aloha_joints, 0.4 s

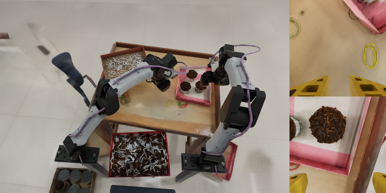R joints -8 103 90 -66 -3 -13, 374 -353 141, 19 2 -98, 9 -100 0, 72. L joints -48 143 141 -70 0 1, 370 -101 102, 21 -23 -95, -75 -66 -1, 21. Camera -177 -38 881, 52 4 -85, 7 -100 0
[-0.838, 2.495, 2.462, -1.219, -0.007, 0.014, 0.22, -0.135, 1.801, 1.562, -1.145, -0.044, -0.220, 0.76]

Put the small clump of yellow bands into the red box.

[-0.874, 2.474, 2.402, -1.152, -0.018, -0.031, 0.59, -0.135, 1.801, 1.562, -1.145, -0.044, -0.220, 0.77]
